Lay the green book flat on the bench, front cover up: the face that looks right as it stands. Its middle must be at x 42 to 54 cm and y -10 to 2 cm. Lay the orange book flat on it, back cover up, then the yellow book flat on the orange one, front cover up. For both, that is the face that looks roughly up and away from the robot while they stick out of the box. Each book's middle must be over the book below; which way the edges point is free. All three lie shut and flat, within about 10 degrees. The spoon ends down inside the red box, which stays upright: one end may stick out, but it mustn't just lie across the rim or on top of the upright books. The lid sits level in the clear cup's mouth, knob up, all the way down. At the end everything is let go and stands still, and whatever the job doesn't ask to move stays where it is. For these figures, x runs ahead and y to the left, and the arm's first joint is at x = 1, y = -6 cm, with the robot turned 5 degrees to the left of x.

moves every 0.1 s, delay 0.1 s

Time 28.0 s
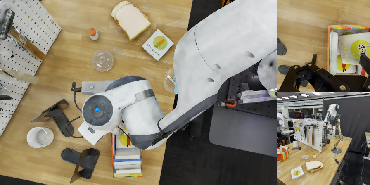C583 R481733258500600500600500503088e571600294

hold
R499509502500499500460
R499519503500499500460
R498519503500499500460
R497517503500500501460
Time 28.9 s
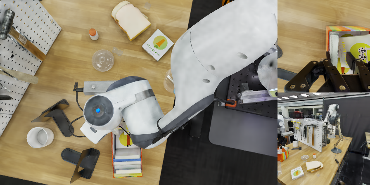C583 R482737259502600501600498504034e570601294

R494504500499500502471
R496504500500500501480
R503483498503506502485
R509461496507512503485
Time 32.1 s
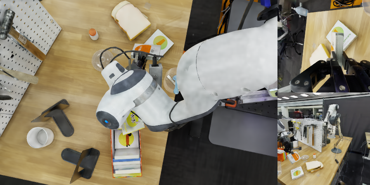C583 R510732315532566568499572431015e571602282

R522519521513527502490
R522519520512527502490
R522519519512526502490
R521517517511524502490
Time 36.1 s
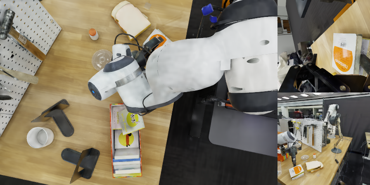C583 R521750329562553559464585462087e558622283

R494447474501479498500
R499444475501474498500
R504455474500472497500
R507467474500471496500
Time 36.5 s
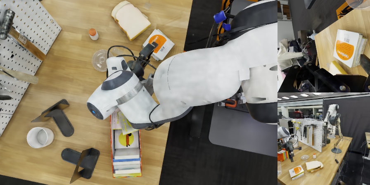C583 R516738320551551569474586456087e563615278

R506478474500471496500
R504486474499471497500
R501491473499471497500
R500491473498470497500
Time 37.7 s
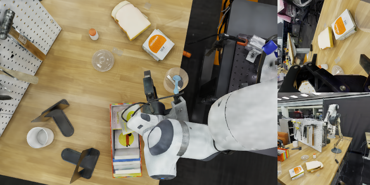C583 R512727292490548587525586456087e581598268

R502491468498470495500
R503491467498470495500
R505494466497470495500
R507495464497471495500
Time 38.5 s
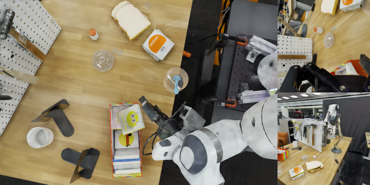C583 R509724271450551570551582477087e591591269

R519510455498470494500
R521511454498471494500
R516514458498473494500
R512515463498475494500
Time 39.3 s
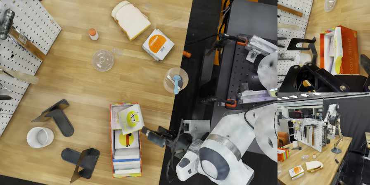C583 R511729250428555541562579503087e594590268

R497518499498496497500
R495518498498497497500
R495518498497497497500
R496518497497498497500
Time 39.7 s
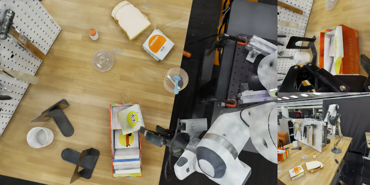C583 R509731250427555541562578505087e593591267

R496518497497498497500
R498517497497498497500
R501515497497498497500
R503513497497498497500
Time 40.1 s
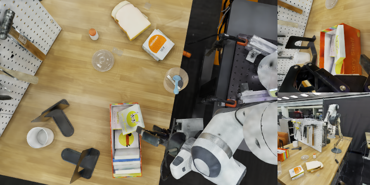C583 R506733251427555541562578505087e591592267

R505512497497498497500
R505511496497497497500
R505511497497497497500
R504509498498498498500
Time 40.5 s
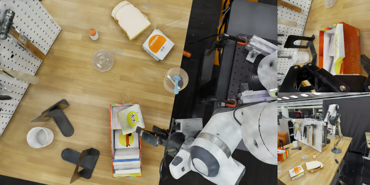C583 R506734250428557539563577505087e590593267

R504506500
R503504500
R503501499
hold
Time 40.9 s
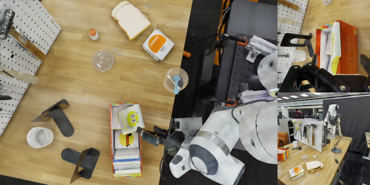C583 R507736250428558538564576505087e589593266

R501498500
R501498500
R501498500
R501498500
R501498500
R501498500
R501498500
R501498501
R501498501
R500498501
R500498501
R500498501
R494504505500500501460
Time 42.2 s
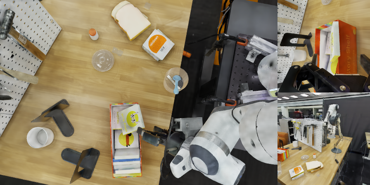C583 R507736250428558537564576505087e589593266

R487511510501499501460
R488511509501499501460
R491512506501499500460
R495511502500500499460
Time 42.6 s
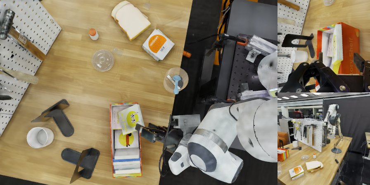C583 R505736252427557537563577506061e589594266

R496509499500500499460
R495508499499500499460
R495508499499500499462
R495508499500500499471
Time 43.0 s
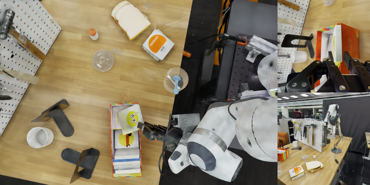C583 R505737253426557537563577506024e588594266

R496507499500500499480
R501485498500508499487
R507463499501516499488
R511446502502523500488
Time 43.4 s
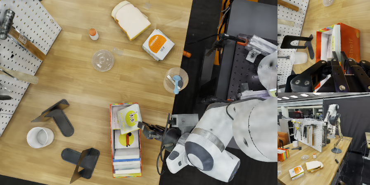C583 R504737253428557540563577503012e588594266

R514432504504525501490
R515442516504525500490
R515457527505525500490
R514475538505526499490
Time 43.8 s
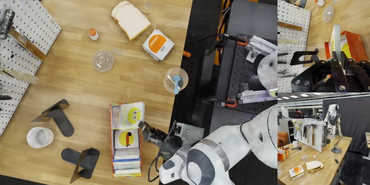C583 R506724254440556557561578487012e592591268

R513488543505526499490
R511494545505527498490
R509498546504527498490
R509501544504528498490
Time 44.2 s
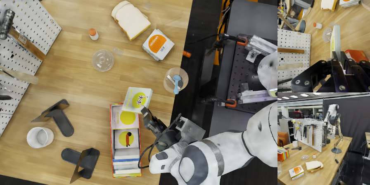C583 R508720266457554572554580473012e592590269

R509502543504528498490
R509501541504529499490
R509501540504529500490
R509501539504529500490
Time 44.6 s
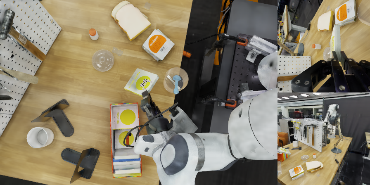C583 R509721280478552583546580462012e586594269

R510501539503529500490
R510501538503529500490
R510501537503529500490
R511501537503529499490
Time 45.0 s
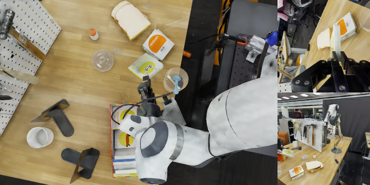C583 R510723293501550587533582452012e580598271

R511501535503529499490
R511502535503530499490
R510503534503530499490
R510510533503529499490
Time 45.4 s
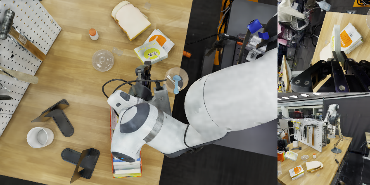C583 R511724306525548584518583447012e573603274

R510517532503528499490
R510515521502521499490
R509520518502520499490
R510521514502518499490
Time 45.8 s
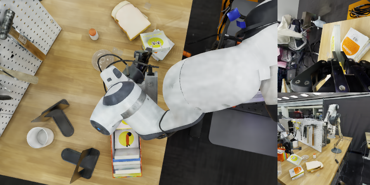C583 R513729319544547577504584446012e566611278

R509521513502518498490
R508517510501515498490
R507515506501512498490
R506513501501509498490
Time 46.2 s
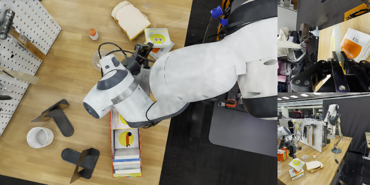C583 R514737325554546570496585447012e560618281

R506510496500508498490
R506507494500507498490
R506505494500506498490
R506503494500506498490
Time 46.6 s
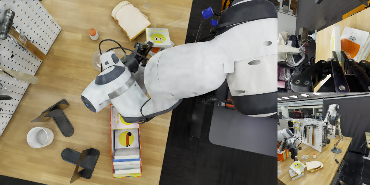C583 R514742327557546568493585448012e557623282

R506502495500505498490
R506503495500505498490
R506505495499505499490
R506504494499505499490
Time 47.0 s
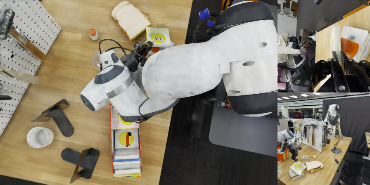C583 R514744328559545567492586449012e556625282

R506503493499505499490
R506503493498504499490
R506502493498504498490
R506502493498504498490
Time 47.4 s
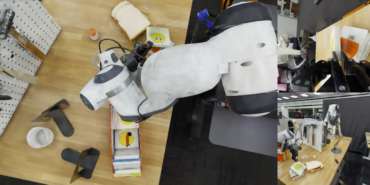C583 R514744328559545567492586450012e556626282

R507502493498504498490
R506502493498503498490
R505501494
R503500495
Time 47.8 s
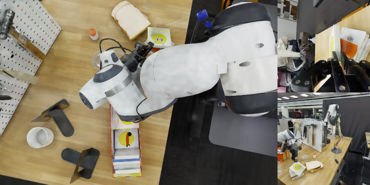C583 R515745328561545565491586450012e556626283

R502500496
R501499497
R500499498
hold
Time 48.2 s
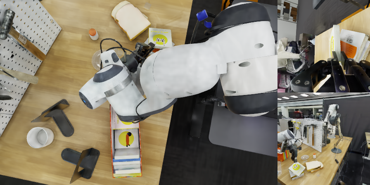C583 R516745327563545564491586449012e556627283

hold
hold
hold
hold
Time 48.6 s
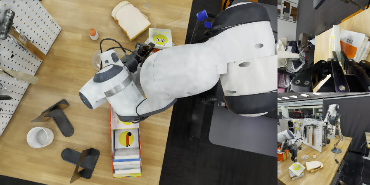C583 R516745327563544564492586449012e556627282

hold
hold
hold
hold
R500501501500500501540
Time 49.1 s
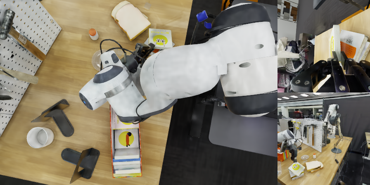C583 R516745326563544564492586449012e556627282

R502503502500500501540
R503505504500500501540
R505505507501499500540
R507506511501500500540
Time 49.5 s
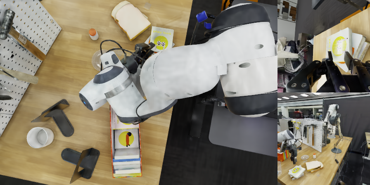C583 R516746326562545564491585448035e556627282

R508507513501500500540
R508507516501500501539
R508507518501500501531
R497502506502500501522
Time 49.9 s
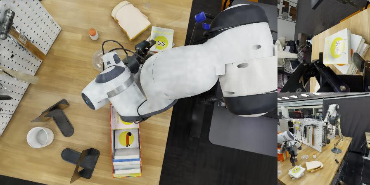C583 R518748327563545564492585447070e555628282

R485497493502500501513
R480476487500506506505
R480456486498512510500
R488446488497517513500
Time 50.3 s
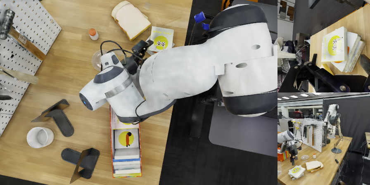C583 R515748324562548562489583446087e556627283

R497442491496520515500
R507450491495522516500
R517460490495523516500
R524472488495523516500
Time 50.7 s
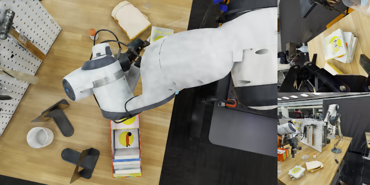C583 R510734318564561546468576444087e559617286

R527481485496523517500
R529487483496523517500
R531489482496523517500
R532490481495523517500
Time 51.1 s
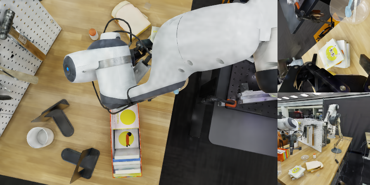C583 R513730313563572530448567447087e565607290

R532489481495523517500
R532489481495523517500
R532488481495523517500
R533488481495524517500
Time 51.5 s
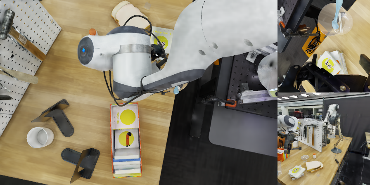C583 R518730305553584509426552457087e575596293

R533488481495524517500
R533488481495524517500
R532488481495523517500
R532487481494523516500
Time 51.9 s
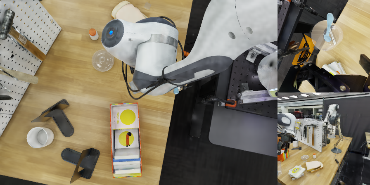C583 R523729298539592492411535472087e587587296

R532487481494523516500
R532488481494524516500
R531488481495524516500
R531492480495523516500
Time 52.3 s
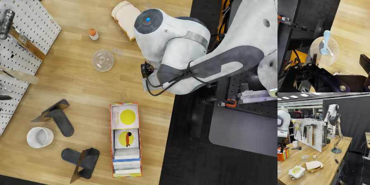C583 R528727291520595478402518490087e599581297

R530495480495522516500
R526496487496515511500
R520502492498509507500
R513506495500505504500
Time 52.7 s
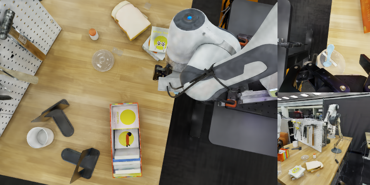C583 R534728285502595470401505509087e608577297

R508510495500503503500
R506512495500502502500
R505513497
R505513499
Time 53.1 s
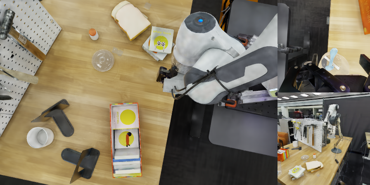C583 R536730283497595468401502513087e609577296

R504513499501500501500
R503512498
R502512498501501501500
R502509499
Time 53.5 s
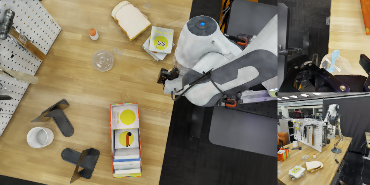C583 R537733282496595468401501514087e606578295

R501506500
R500504501
R499502501
R499501501
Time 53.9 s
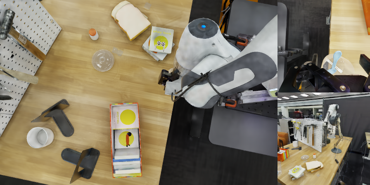C583 R537734281496595468401501515087e605579294

hold
hold
hold
hold
